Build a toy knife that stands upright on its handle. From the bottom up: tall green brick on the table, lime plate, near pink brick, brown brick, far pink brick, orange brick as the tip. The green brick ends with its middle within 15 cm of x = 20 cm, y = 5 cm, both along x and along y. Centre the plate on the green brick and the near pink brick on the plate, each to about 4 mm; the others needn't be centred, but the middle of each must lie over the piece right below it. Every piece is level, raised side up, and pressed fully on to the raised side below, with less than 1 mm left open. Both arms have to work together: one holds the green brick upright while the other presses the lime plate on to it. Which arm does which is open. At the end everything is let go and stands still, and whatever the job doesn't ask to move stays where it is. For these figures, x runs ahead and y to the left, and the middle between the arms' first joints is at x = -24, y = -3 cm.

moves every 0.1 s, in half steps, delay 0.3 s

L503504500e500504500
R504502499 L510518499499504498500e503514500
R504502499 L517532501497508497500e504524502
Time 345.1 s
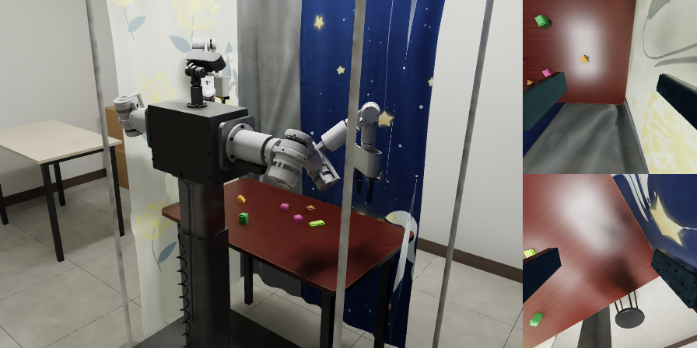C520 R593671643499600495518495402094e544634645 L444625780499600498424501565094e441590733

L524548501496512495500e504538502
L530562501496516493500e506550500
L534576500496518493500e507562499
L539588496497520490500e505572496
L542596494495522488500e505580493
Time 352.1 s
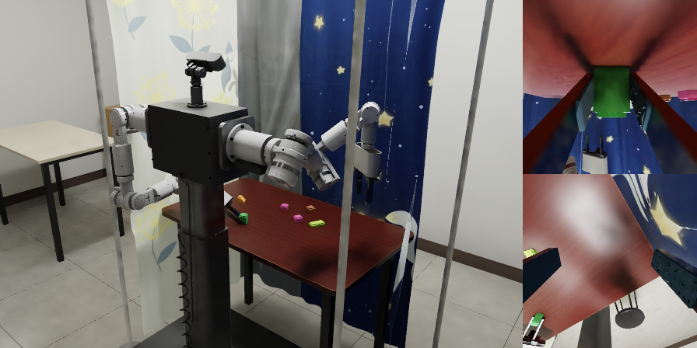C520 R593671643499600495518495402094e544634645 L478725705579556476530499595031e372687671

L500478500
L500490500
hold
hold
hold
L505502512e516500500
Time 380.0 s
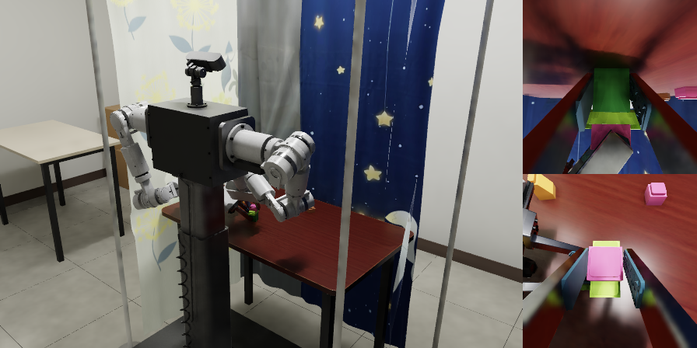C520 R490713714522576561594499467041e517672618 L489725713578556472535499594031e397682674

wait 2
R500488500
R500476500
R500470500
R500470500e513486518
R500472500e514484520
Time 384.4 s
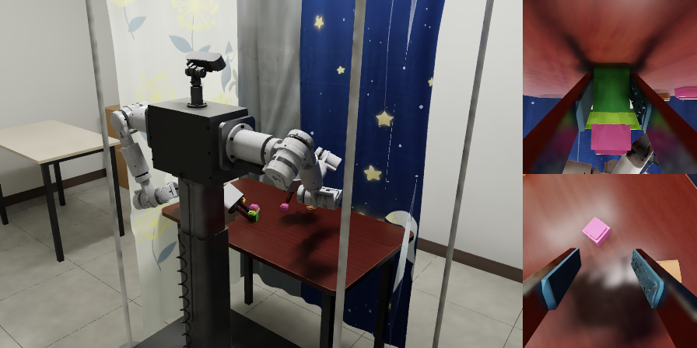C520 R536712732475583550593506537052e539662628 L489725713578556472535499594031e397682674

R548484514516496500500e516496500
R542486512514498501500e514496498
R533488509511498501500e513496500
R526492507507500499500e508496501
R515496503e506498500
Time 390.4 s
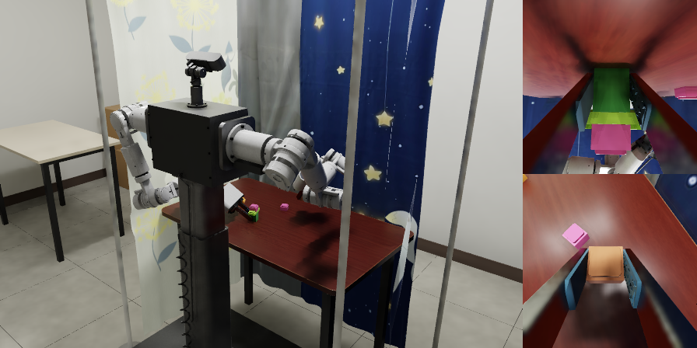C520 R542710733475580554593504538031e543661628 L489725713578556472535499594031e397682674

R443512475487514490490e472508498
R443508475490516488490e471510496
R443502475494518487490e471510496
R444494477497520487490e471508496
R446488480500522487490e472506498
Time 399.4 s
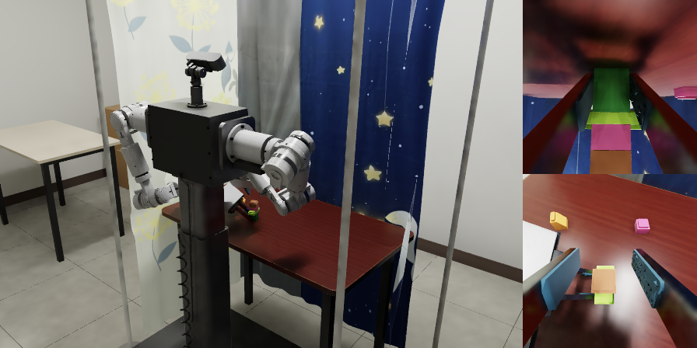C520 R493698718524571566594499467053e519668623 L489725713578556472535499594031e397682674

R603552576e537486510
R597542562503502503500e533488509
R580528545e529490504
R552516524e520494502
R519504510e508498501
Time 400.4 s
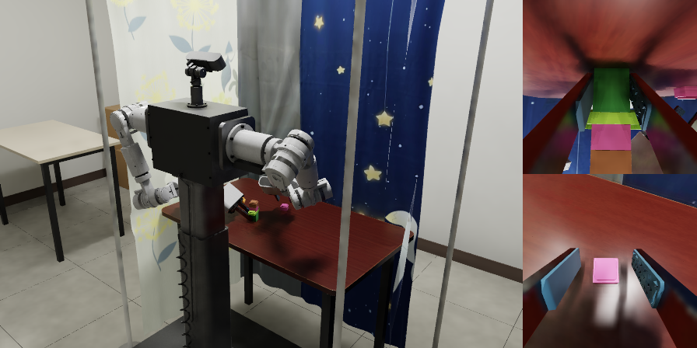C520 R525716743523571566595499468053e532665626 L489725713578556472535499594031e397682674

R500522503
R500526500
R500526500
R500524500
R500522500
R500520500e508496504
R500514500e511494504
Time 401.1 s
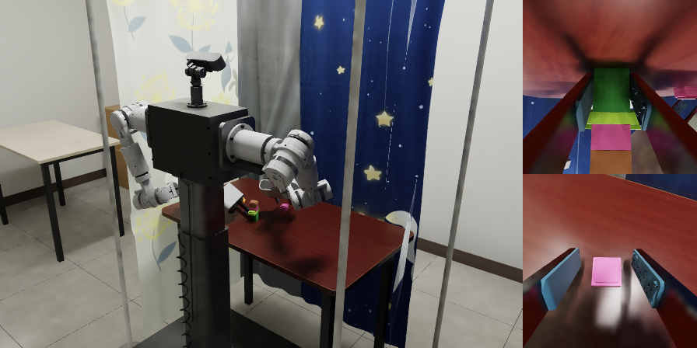C520 R526720744522570568595500470053e532665625 L489725713578556472535499594031e397682674

R500504500500500500460
R501500502500500500460
R500500500500500500460
R500500500500500500470
R502500499500500500471
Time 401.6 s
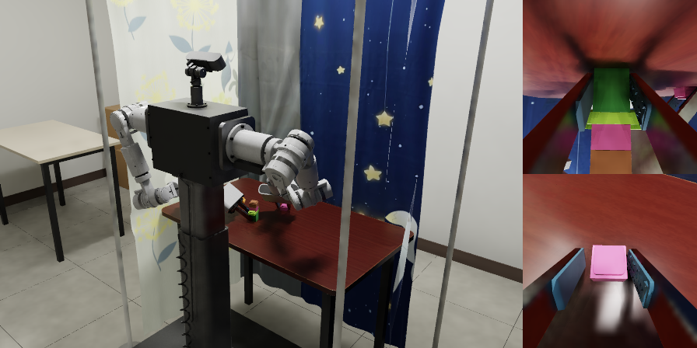C520 R525725743522571567595500470037e532665625 L489725713578556472535499594031e397682674

R500500500500500500471
R500488500
R500476500
R500472500
R500472500
R500472500
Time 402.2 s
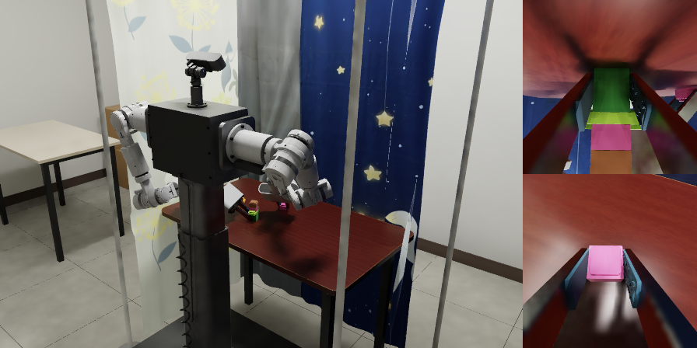C520 R524723743521571567595500470031e533665625 L489725713578556472535499594031e397682674

R502478499
R500488500e512492505
R500498500e511494504
hold
hold
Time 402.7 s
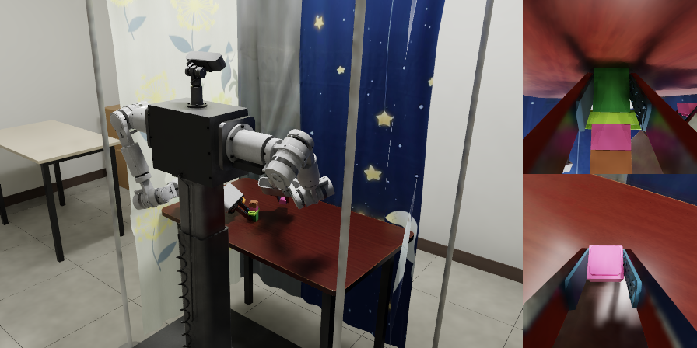C520 R524716744521571568595500470031e534664626 L489725713578556472535499594031e397682674

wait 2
R490498495e496502498
R459490479497496497490e482510494
R424476459496494495490e464518491
R399462442496496495490e450522487
R393448428e440524485
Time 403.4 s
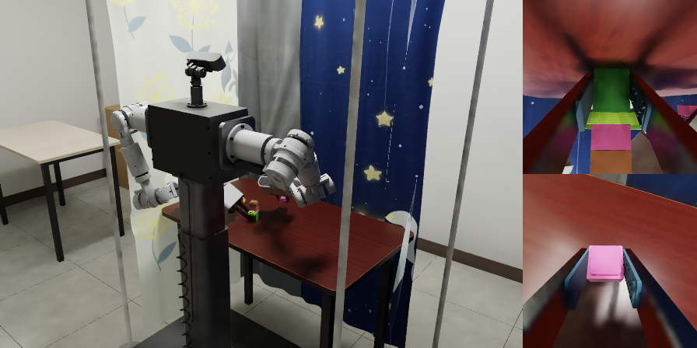C520 R524715743522571567595499470031e534663626 L489725713578556472535499594031e397682674

R398436419502502499490e436522480
R414430416501506502490e436520480
R431434422502508506490e442514484
R452446436502508506490e456510485
R472468461e474506491
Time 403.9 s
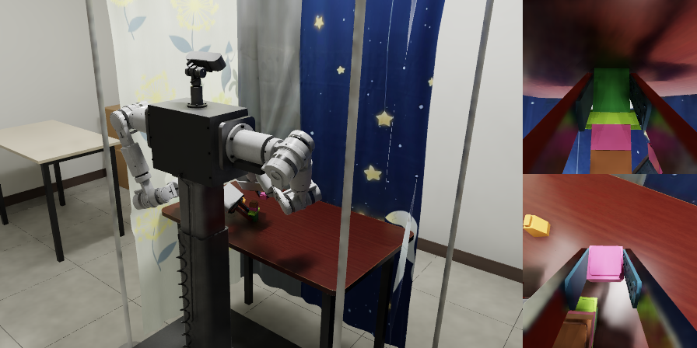C520 R499702725523571567596496471031e522668623 L489725713578556472535499594031e397682674

R490488485e492502496
hold
hold
hold
hold
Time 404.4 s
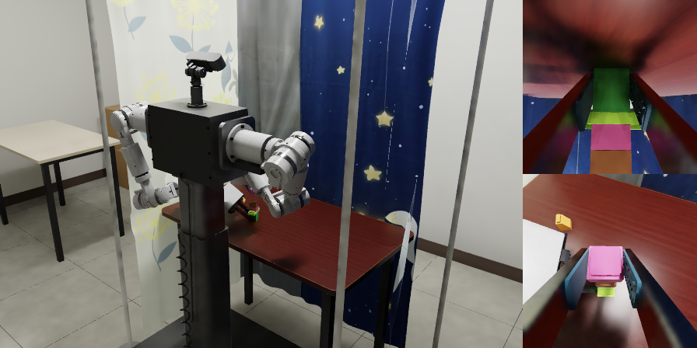C520 R490693714524571566594499467031e513671620 L489725713578556472535499594031e397682674

R500518503501500502490e490512482
R500552500e472534451
R498562494e466534445
R499536493e483518470
R500510497
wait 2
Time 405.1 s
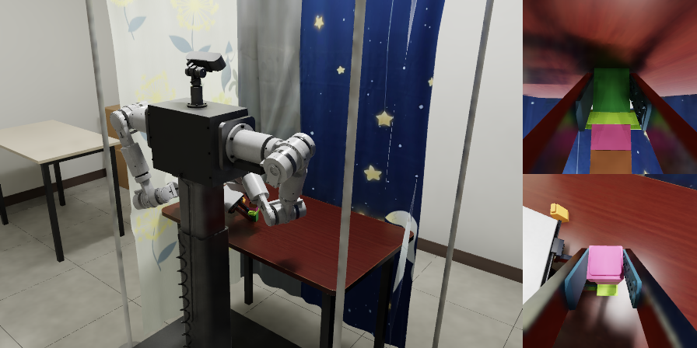C520 R489701714523571567594500467031e508675613 L489725713578556472535499594031e397682674

hold
R501500502
R503502500
R503504500
R503504500e522496510
Re526494515
R501504502
R500506500
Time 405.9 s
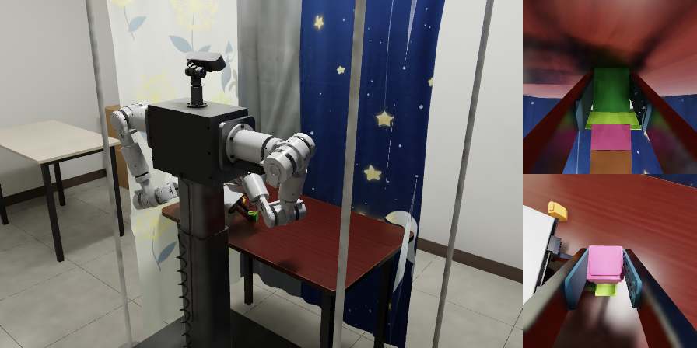C520 R490702714523571567594500467031e509675612 L489725713578556472535499594031e397682674

R500506500
R502506499e516496507
R502506499e519494510
hold
hold
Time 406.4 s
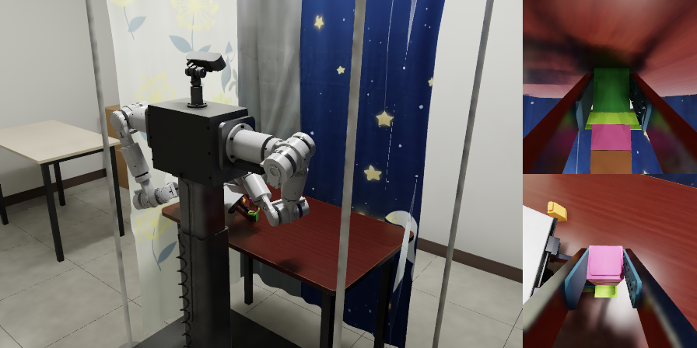C520 R490703714523570567594501467031e512675614 L489725713578556472535499594031e397682674

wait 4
R500504500
R499506498
R500504497
Re512496505
Re511496507
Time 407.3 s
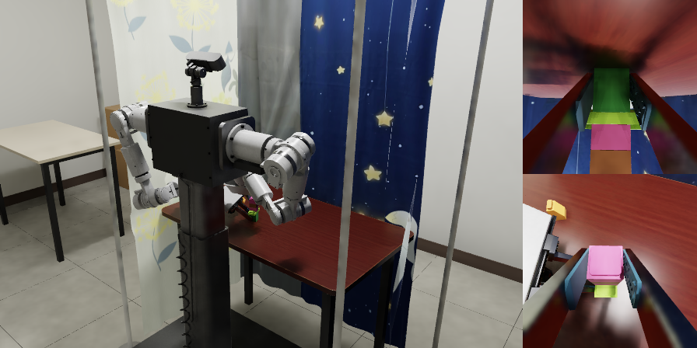C520 R490703714523570567594500467031e514674615 L489725713578556472535499594031e397682674

hold
hold
hold
R500498500
R500496500
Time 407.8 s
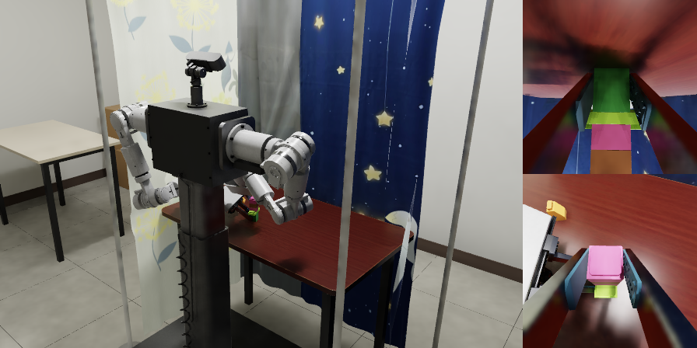C520 R490703714523570568594501467031e515674615 L489725713578556472535499594031e397682674

R500496500501502502522
R500498500501502502522
R500500500500500500518
R498498501500500500505
hold
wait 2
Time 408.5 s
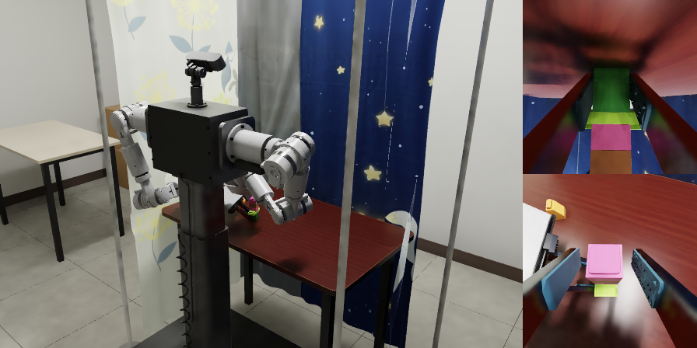C520 R490704714523570567594501466052e515674615 L489725713578556472535499594031e397682674

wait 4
R504512502506500498500e504508489
R507534499518502490500e510524463
R499548493527500488500e513534444
R489540491522496489500e511526451
R492520494509496495500e505512478
hold
hold
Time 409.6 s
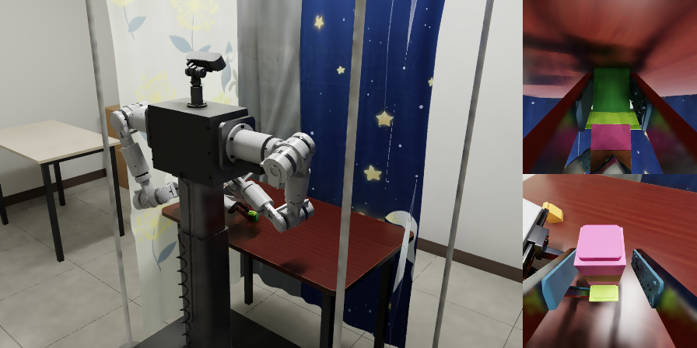C520 R490710713528559576594500466052e517678609 L489725713578556472535499594031e397682674

hold
hold
R500500500500500500460
R500500500500500500460
R500500500500500500460
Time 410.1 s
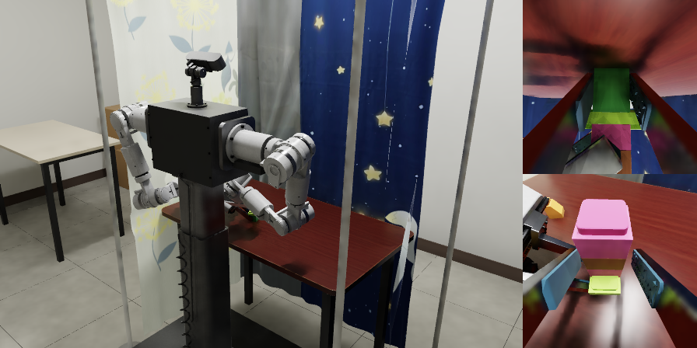C520 R490712712527557577594500467052e517680606 L489725713578556472535499594031e397682674

R500500500500500500470
R500500500500500500470
R500500500500500500470
L500500500500500500522
L500500500500500500522
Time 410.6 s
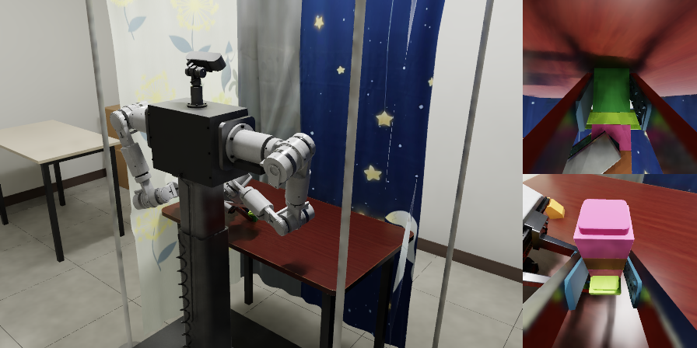C520 R490712712527557577594500467031e517680606 L489725713578556472535499594031e397682674

L500500500500500500518
hold
hold
hold
hold
hold
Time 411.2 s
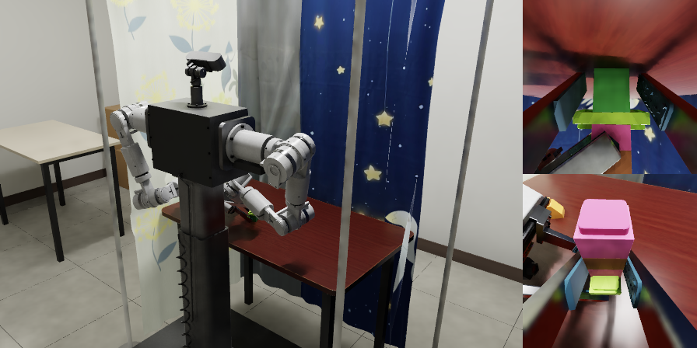C520 R490712712527557577594500467031e517680606 L489725713578556472535499594052e397682674

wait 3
L497498503501504502500e508498506
L488492510508514506500e530492520
L476486518513524512500e554484533
L466478518511526517500e566476541
L462472514507526518500e568472540
L465470506502522514500e558472535
L477476501498512510500e538480523
L492490499498504504500e515492508
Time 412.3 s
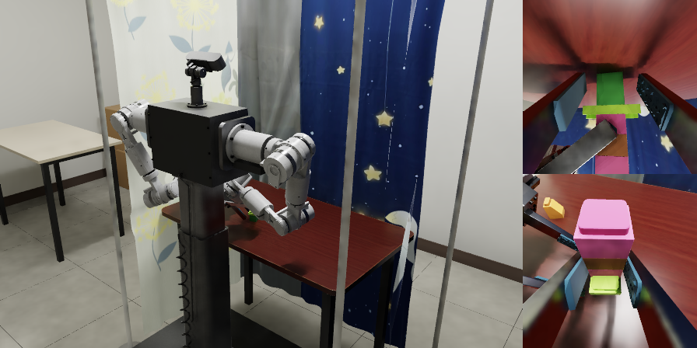C520 R490712712527557577594500467031e517680606 L482723716566566464551496586052e407679681

hold
hold
hold
hold
L501500510503498503500e505498506
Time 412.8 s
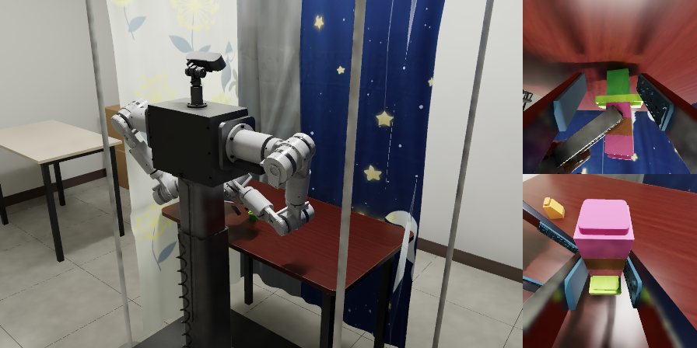C520 R490712712527557577594500467031e517680606 L478719716559570459557500582052e415675686

L500502537505492512500e517492520
L499500574508486522500e529482538
L495494603512478529500e542472553
L489484624514472532500e548464557
L483472629516468531500e549458558
L478462626516466528500e546454555
L476458612513468525500e540454550
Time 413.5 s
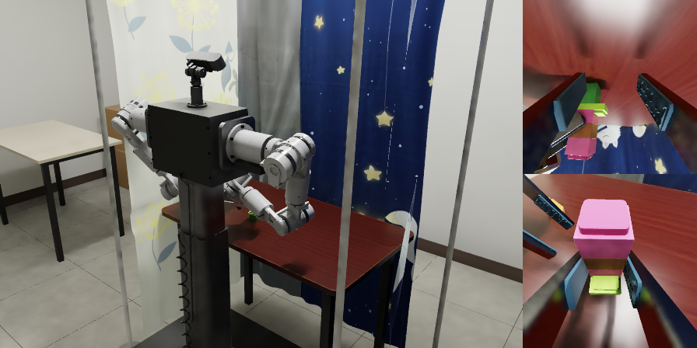C520 R490712712527557577594500467031e517680606 L477718733550582471546503589052e421671693

L478460586511474519500e531462540
L486472551507484512500e519476523
L494488518504494505500e508490509
L498498504
hold
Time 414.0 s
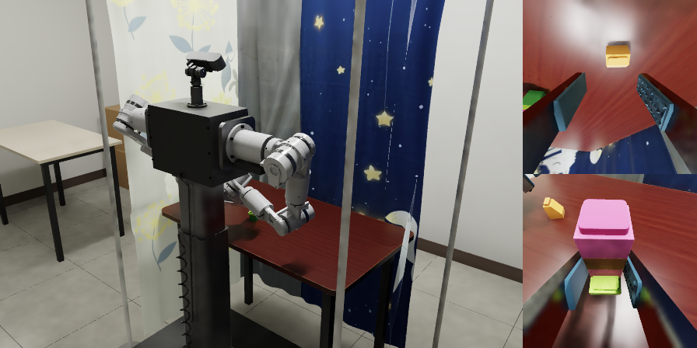C520 R490712712527557577594500467031e517680606 L472709761535594493520500598052e431661705

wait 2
L504512499
L509522498
L507528496e477524507
L506528498e469530510
L503530500
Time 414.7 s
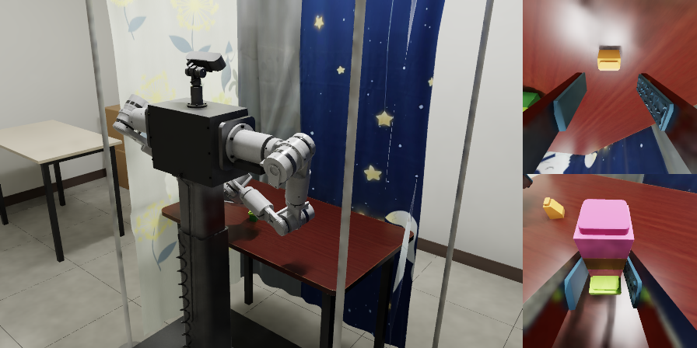C520 R490712712527557577594500467031e517680606 L471710763533594495518498598052e431661706

L507528499500498500500
L507526496
L505526496e469528513
L502526499e460534521
L494528502
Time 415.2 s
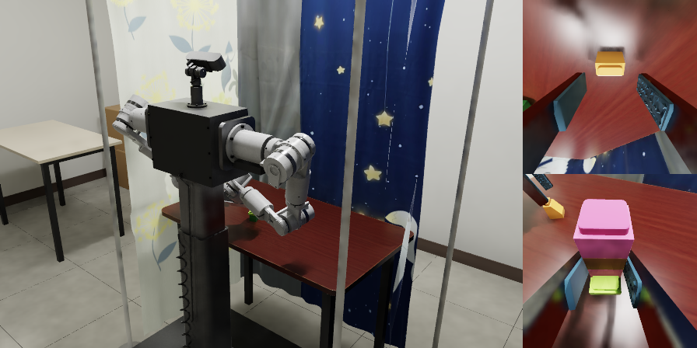C520 R490712712527557577594500467031e517680606 L473717762534594496517498599052e427665706

L498526501
L500522500
L500520500e473518515
L500514500e470520520
L497506503498500501460
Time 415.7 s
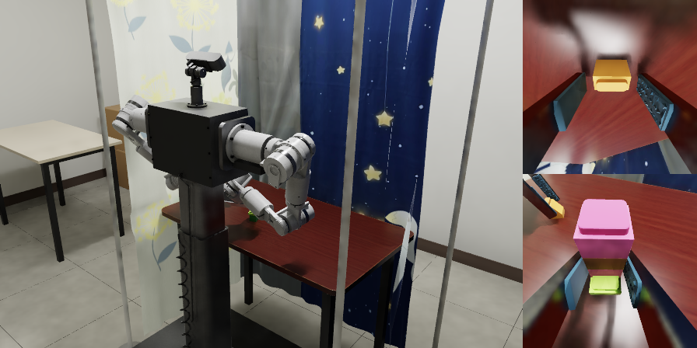C520 R490712712527557577594500467031e517680606 L474724762534594495517499599052e421670707

L498502501498500501460
L500500500500500500460
L500500500500500500470
L500500500500500500470
L500500500500500500470
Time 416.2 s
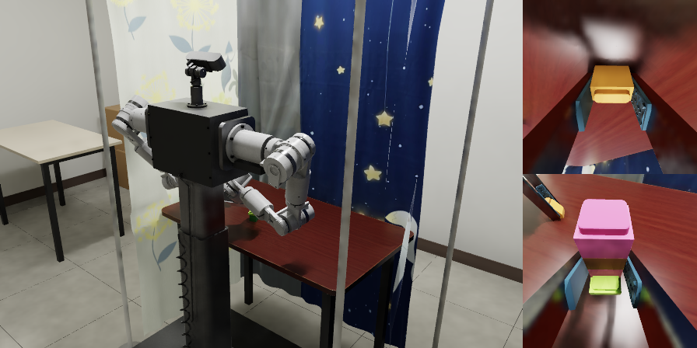C520 R490712712527557577594500467031e517680606 L474726762533594495517500599031e417673709

L500488500
L500476500
L500470500
L500472500e490504519
L498472501e487506524
L497478503
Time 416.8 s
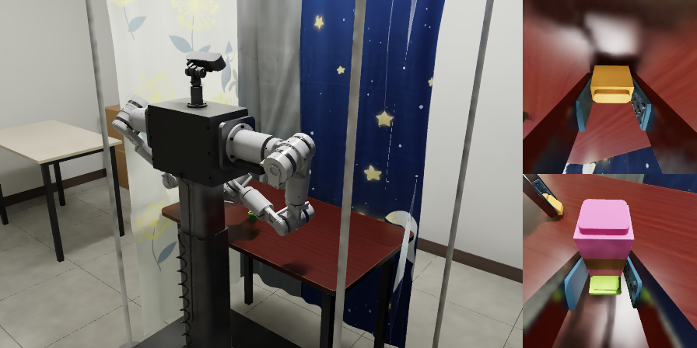C520 R490712712527557577594500467031e517680606 L474723761533594494517500599031e418672710

L501488502
hold
hold
hold
hold
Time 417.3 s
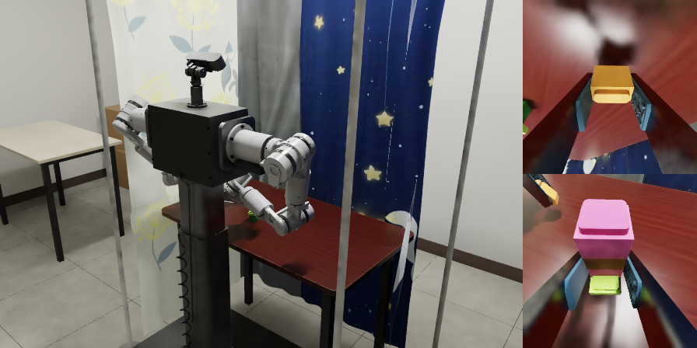C520 R490712712527557577594500467031e517680606 L474718761533594494517500599031e417672713

L512488480500502500490e504500492
L539458425499508498490e518494475
L566424364499516498490e533488452
L569404321499520498490e541482440
L553402312500522500490e539480438
L530416336503520500490e533480446
L513446395503512500490e520486465
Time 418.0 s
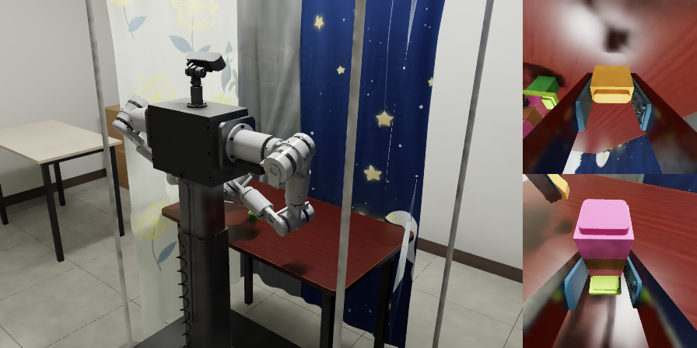C520 R490712712527557577594500467031e517680606 L483707741533594491523501597031e421671707

L504478458e508494485
L500496494
hold
hold
hold
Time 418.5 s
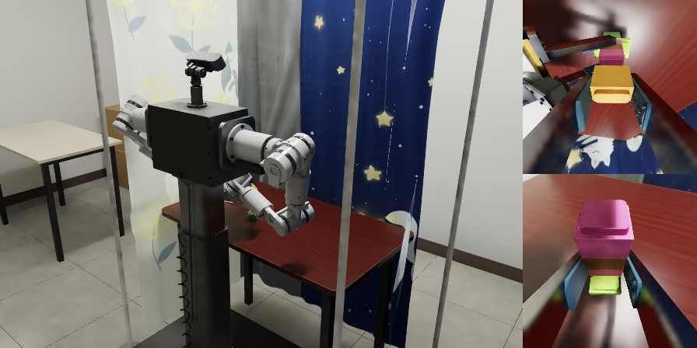C520 R490712712527557577594500467031e517680606 L489692712532594488535500594031e427668697

L502512499e493508498
L504534499500498500490e482518494
L504538499e478520492
L500520497e488512495
hold
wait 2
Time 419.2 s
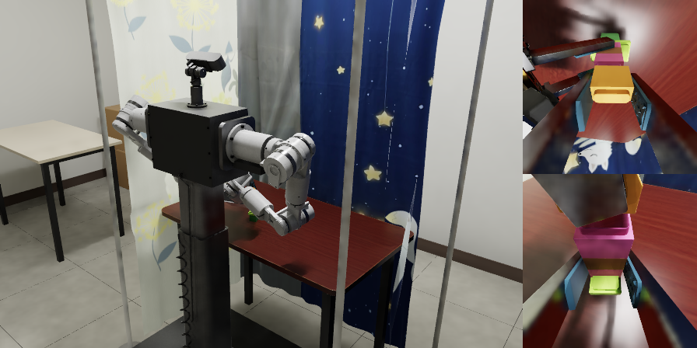C520 R490712712527557577594500467031e517680606 L490697713532594489533499594031e425670696

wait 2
L500504500
L502504499
L502504499e486512533
L500504500e481514542
L498506504
L498506501
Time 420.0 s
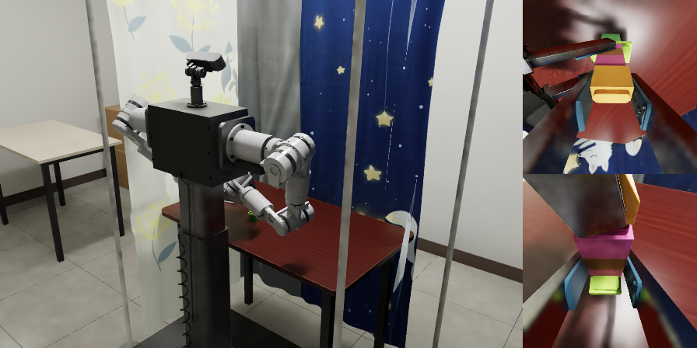C520 R490712712527557577594500467031e517680606 L490698712532594489533500594031e424670696

L500504500
L500504500e486508530
Le485508538
hold
hold
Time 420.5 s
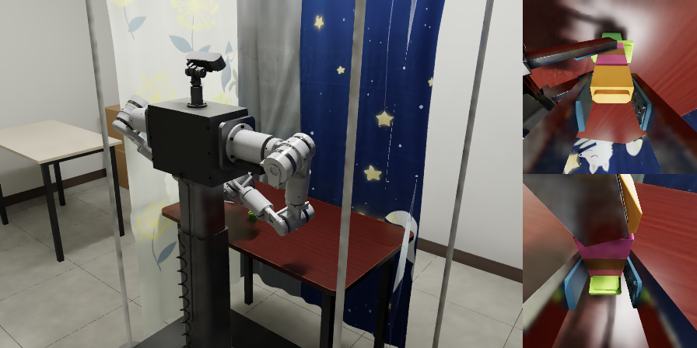C520 R490712712527557577594500467031e517680606 L490699712532594489533500594031e422672701

hold
hold
hold
L500502500
L498504501
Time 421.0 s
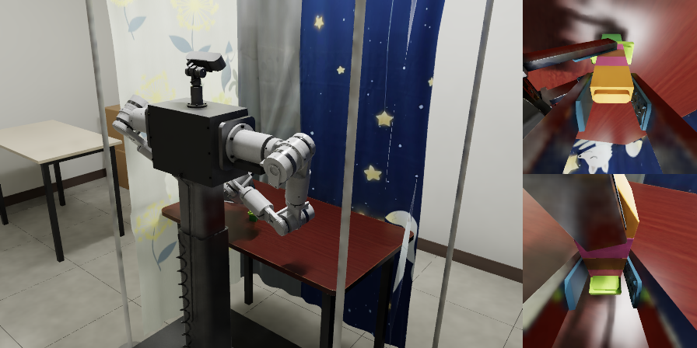C520 R489712713527557578594500467031e517680606 L490700712532594489533500594031e420673706

hold
L500504500e489504525
L500504500e486506530
L497504503
hold
hold
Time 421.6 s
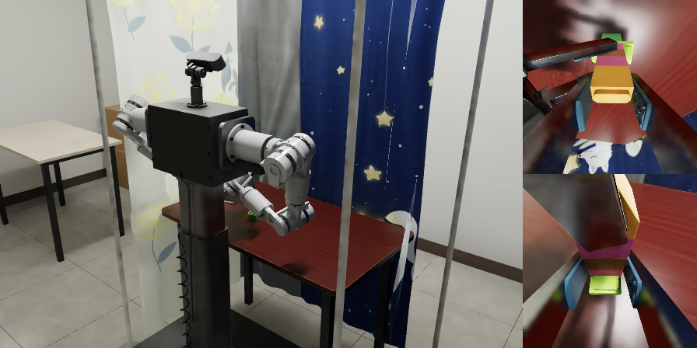C520 R489712712527557577594500467031e517680606 L490700712533594489533500594031e419673708

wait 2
L500498500
L500494500
R500500500500500500522 L500496500500498500514
R500500500500500500522 L500500500500498500512e495502510
R500500500500500500518 L498502501500500500509e495502512
R500500500500500500505
